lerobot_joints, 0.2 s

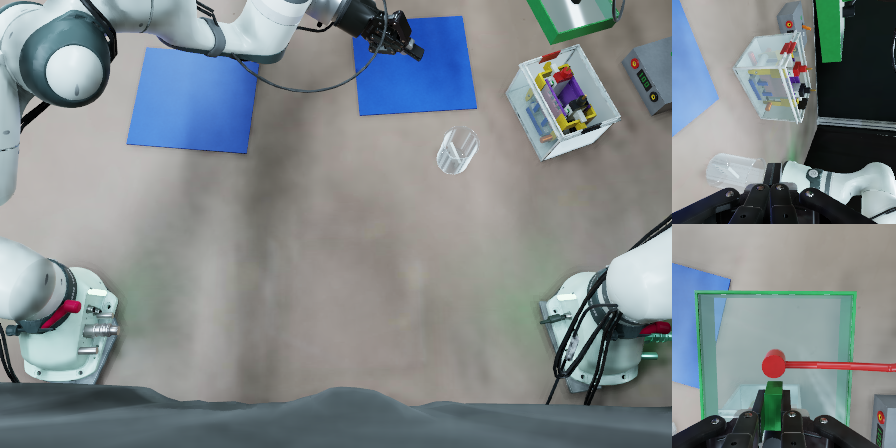R joints 13 13 -8 -107 4 119 -19, 608 -462 247, -2 4 -100, 34 -94 -5, 15. L joints -20 53 -35 -80 -58 135 25, 469 -158 201, -33 -87 -36, -12 -34 93, 0. Camera -172 1 1146, 29 0 -96, 1 -100 1
{"right_j1.pos": 12.8, "right_j2.pos": 13.4, "right_j3.pos": -8.0, "right_j4.pos": -107.0, "right_j5.pos": 4.5, "right_j6.pos": 119.4, "right_j7.pos": -18.7, "right_grip.pos": 17, "left_j1.pos": -20.0, "left_j2.pos": 53.4, "left_j3.pos": -34.5, "left_j4.pos": -79.9, "left_j5.pos": -58.5, "left_j6.pos": 134.5, "left_j7.pos": 24.9, "left_grip.pos": 0}

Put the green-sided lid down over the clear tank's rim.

{"right_j1.pos": 13.8, "right_j2.pos": 4.6, "right_j3.pos": -8.2, "right_j4.pos": -117.6, "right_j5.pos": 0.5, "right_j6.pos": 122.4, "right_j7.pos": -16.3, "right_grip.pos": 0, "left_j1.pos": -20.0, "left_j2.pos": 53.4, "left_j3.pos": -34.5, "left_j4.pos": -79.9, "left_j5.pos": -58.5, "left_j6.pos": 134.5, "left_j7.pos": 24.9, "left_grip.pos": 0}
